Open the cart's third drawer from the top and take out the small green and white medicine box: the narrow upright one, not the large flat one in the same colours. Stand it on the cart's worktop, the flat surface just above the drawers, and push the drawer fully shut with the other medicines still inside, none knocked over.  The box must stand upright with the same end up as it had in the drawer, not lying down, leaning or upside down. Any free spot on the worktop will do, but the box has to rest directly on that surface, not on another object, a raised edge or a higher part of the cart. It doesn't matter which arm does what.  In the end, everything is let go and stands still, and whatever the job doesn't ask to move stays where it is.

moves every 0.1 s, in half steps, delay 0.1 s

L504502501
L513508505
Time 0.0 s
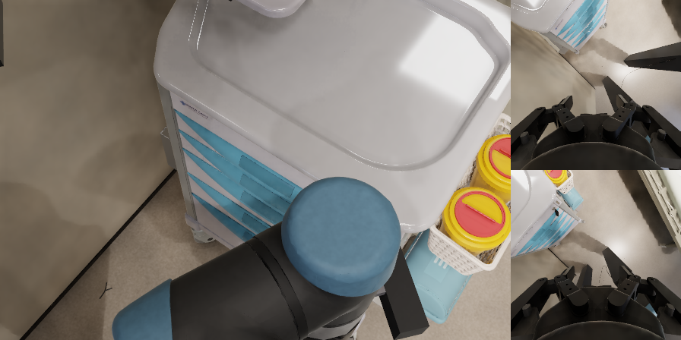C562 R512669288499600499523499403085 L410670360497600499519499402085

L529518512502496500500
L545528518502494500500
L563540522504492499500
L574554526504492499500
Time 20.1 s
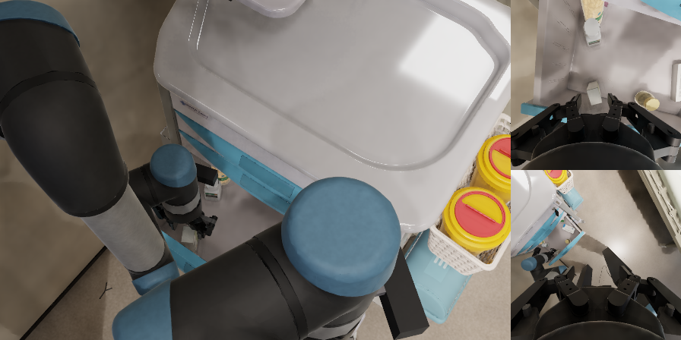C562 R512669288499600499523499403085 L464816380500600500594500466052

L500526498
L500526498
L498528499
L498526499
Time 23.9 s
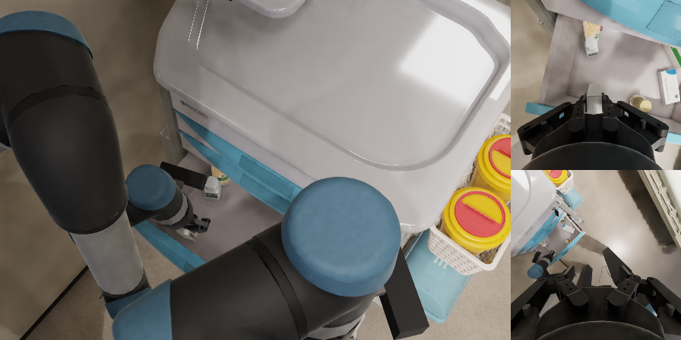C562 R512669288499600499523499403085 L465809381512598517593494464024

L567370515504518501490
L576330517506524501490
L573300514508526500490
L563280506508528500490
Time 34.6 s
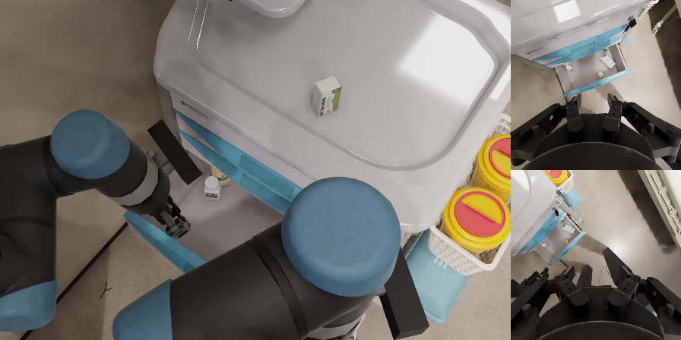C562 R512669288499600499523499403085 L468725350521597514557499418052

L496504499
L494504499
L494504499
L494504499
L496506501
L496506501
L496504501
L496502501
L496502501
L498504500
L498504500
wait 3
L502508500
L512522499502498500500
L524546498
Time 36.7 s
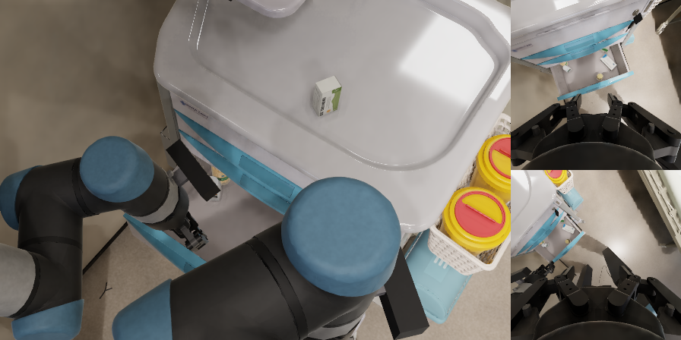C562 R512669288499600499523499403085 L474739350521596516559501420052

L540650489503490497500
L529662485501490498500
L515670484501490496500
L498672482503490495500
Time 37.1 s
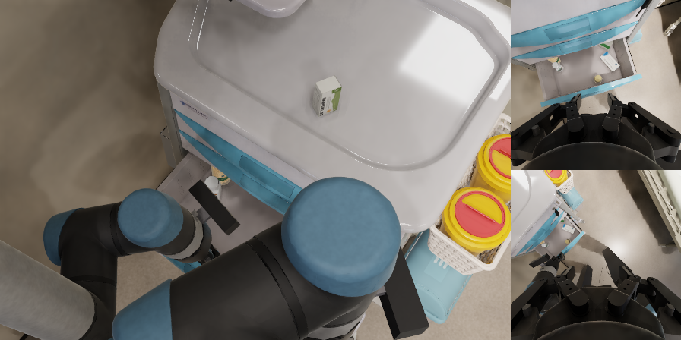C562 R512669288499600499523499403085 L480766348522596519564501423052

L481668482503490495500
L467660481503490497500
L455648484501490498500
L447632485503492497500
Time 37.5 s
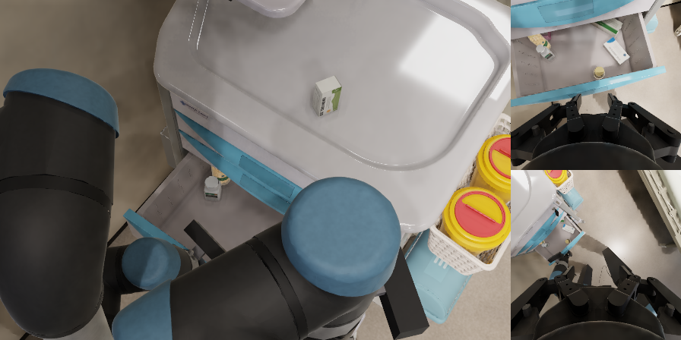C562 R512669288499600499523499403085 L476796345523595522569501427052

L446612488501492496500
L451588491501494496500
L459566493
L474538496
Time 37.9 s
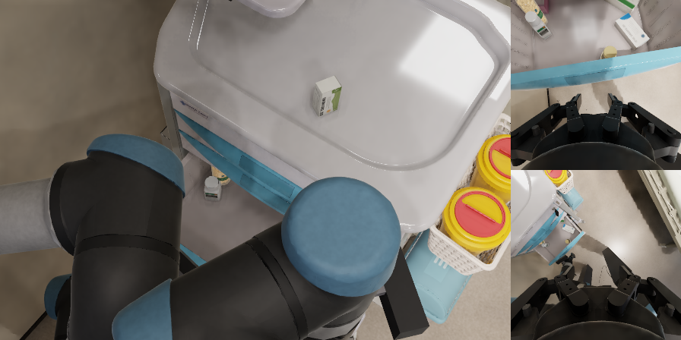C562 R512669288499600499523499403085 L466815343523594524572500431052

L489518498
L500504500
hold
hold
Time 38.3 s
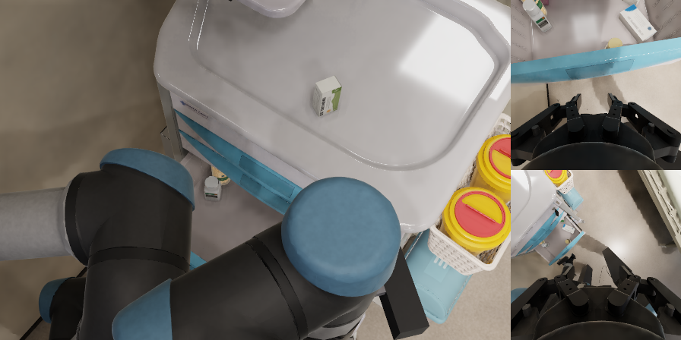C562 R512669288499600499523499403085 L464819343524594524572500431052

hold
L510502510503498497500
L517502519505496497500
L514502517503496497500
L510500516501496498500
L512500516501496498500
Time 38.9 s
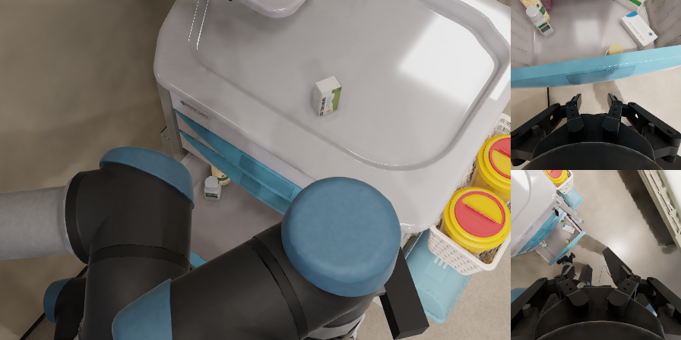C562 R512669288499600499523499403085 L466819345524593527573500432052

L517500521503496497500
L517500519503498497500
L517498521505498495500
L518498523505498495500
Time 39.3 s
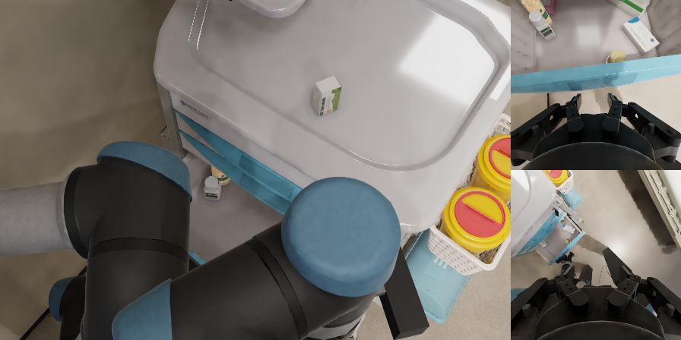C562 R512669288499600499523499403085 L468819348525592529575500433052

L518500527505496495500
L519502528505496497500
L519502530505496497500
L519502530505496497500
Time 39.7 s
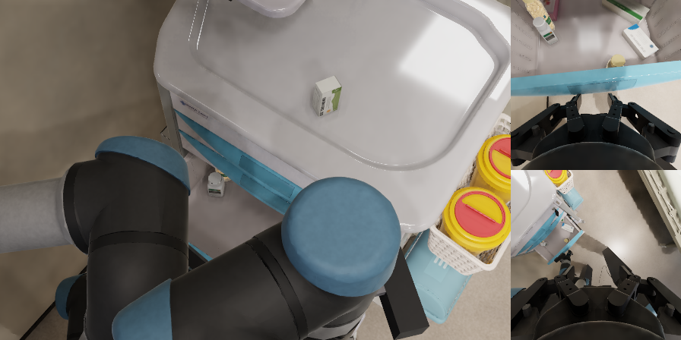C562 R512669288499600499523499403085 L472819353527591532576500435052

L519502528505496495500
L519502528505496495500
L519502528505498495500
L519502530505498497500
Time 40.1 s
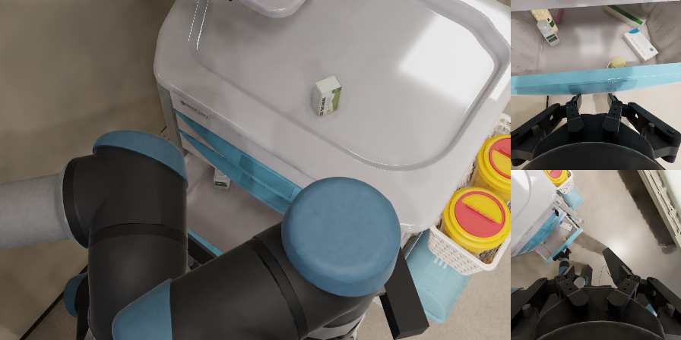C562 R512669288499600499523499403085 L475819357529589535577500437052

L513502522
L513502522505498497500
L513502522505498497500
L519502528507496494500
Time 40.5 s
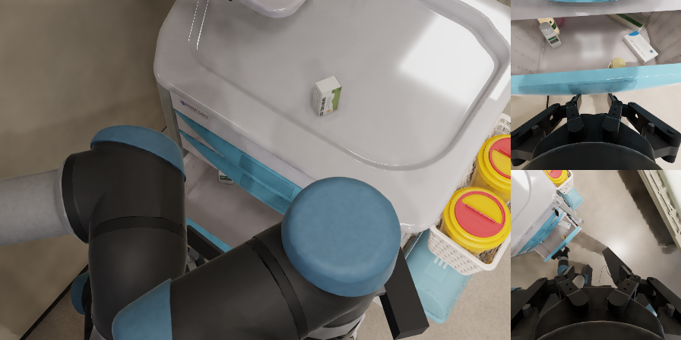C562 R512669288499600499523499403085 L478819361531587538578500437052

L519500528505496497500
L519502530505496495500
L519502530505498497500
L519502530505498495500
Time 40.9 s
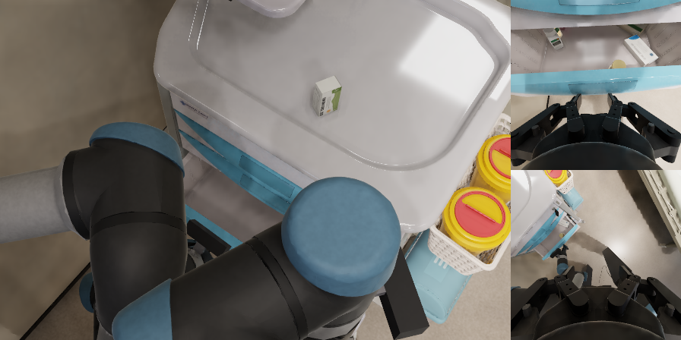C562 R512669288499600499523499403085 L482819367533585542579500439052

L519500530505498497500
L513500522
L513502522505498497500
L513502522505498497500
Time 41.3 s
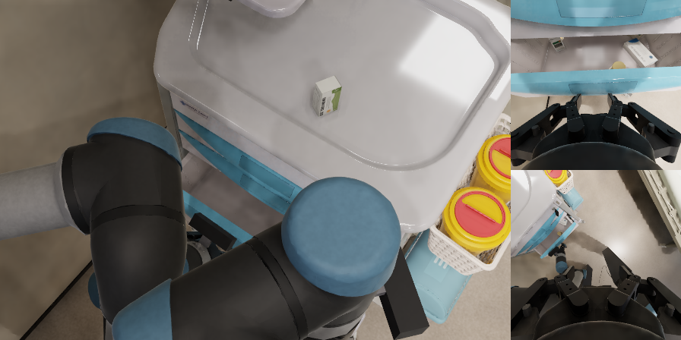C562 R512669288499600499523499403085 L485819371534583545580500440052

L519502530507498496500
L519500530505498497500
L519502530505498497500
L519502528505498495500
